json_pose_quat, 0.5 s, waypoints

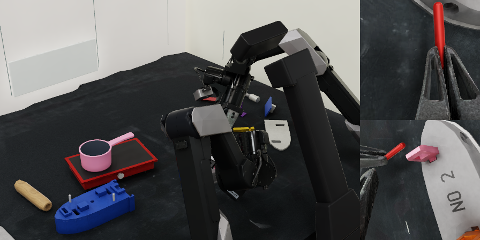R 345 -52 96, -27 73 -62, 72 -28 -64, 93. L 228 24 49, 72 -32 -62, 5 -86 50, 7. Camera -491 881 843, 64 -60 -49, -68 -73 0
{"right": {"position": [0.345, -0.052, 0.096], "rotation": [0.430, -0.798, -0.419, -0.055], "gripper": 0.093}, "left": {"position": [0.228, 0.024, 0.049], "rotation": [0.230, 0.891, 0.122, 0.371], "gripper": 0.007}}

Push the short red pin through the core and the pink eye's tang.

{"right": {"gripper": 0.094}, "left": {"position": [0.230, 0.003, 0.032], "rotation": [0.232, 0.889, 0.121, 0.377], "gripper": 0.000}}
